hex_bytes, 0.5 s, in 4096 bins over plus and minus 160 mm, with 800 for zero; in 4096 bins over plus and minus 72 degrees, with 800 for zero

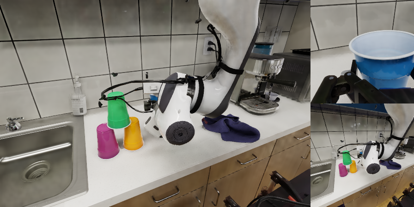R 14 289 643, -12 18 98, 99 0 12, 78. Camera 451, 0 43 90, 100 1 0

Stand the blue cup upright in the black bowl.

79E82682181D8007FC1A2
